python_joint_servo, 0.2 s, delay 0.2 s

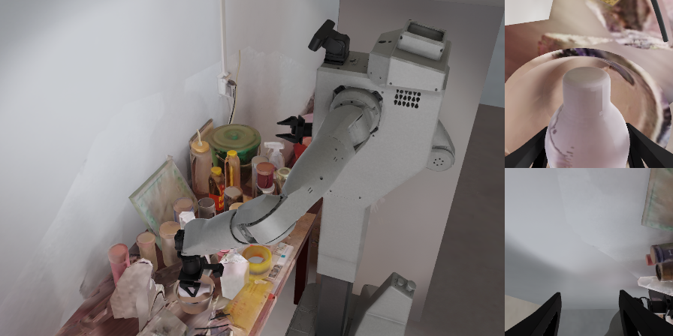R joints 48 -7 0 144 -110 -29 -5, 317 -105 371, 82 56 13, 0 23 -97, 48. L joints 65 82 -106 -98 -51 -42 36, 391 512 76, -5 -1 -100, -25 97 1, 60. Camera -231 1540 1373, 31 -77 -56, -93 -37 0
right.servo_j([0.833, -0.116, 0.002, 2.516, -1.915, -0.499, -0.087])
right.gripper.move(0.048)
left.servo_j([1.142, 1.430, -1.845, -1.704, -0.895, -0.726, 0.636])
left.gripper.move(0.060)

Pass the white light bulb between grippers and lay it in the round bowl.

left.servo_j([0.923, 1.378, -1.659, -1.636, -0.945, -0.709, 0.602])
left.gripper.move(0.055)
